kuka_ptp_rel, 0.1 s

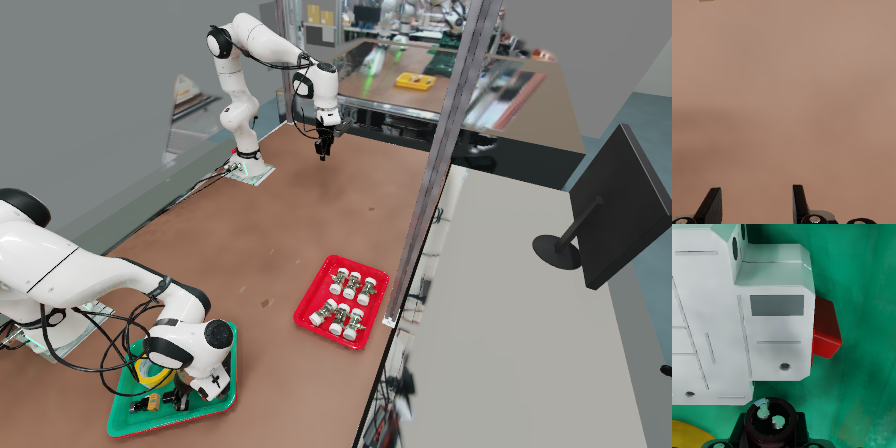R joints 3 35 5 -105 -20 110 -18, 506 -522 36, -42 -33 -84, 62 -79 0, 29. L joints 8 -3 -19 -117 -2 113 -10, 521 412 307, -1 0 -100, -1 -100 0, 46. Camera 1007 -563 968, -29 65 -70, 91 42 2

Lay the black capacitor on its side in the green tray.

R: PTP_REL {A1 0.06, A2 -0.05, A3 -0.04, A4 -0.01, A5 0.01, A6 -0.03, A7 0.04}
R: GRIP(47.0)
L: GRIP(46.4)
